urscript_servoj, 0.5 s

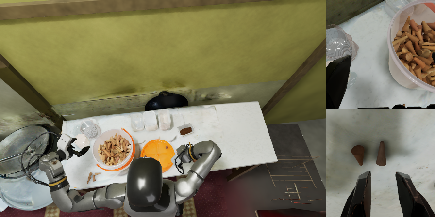R joints -97 -59 125 -36 10 53 40, 228 -203 67, 19 -33 -92, 85 52 -1, 26. L joints 20 82 62 5 -32 53 -83, 230 342 266, 68 -42 -59, -49 -87 5, 82. Camera -88 -49 1114, 52 -1 -86, -1 -100 0
servoj([-1.6918, -1.0333, 2.1874, -0.6325, 0.1796, 0.9172, 0.7033]) # right
rq_move(175) # right
servoj([0.3442, 1.4270, 1.0801, 0.0809, -0.5506, 0.9270, -1.4529]) # left
rq_move(0) # left

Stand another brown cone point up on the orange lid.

servoj([-1.6607, -1.0245, 2.1977, -0.5853, 0.1677, 0.8970, 0.6837]) # right
rq_move(179) # right
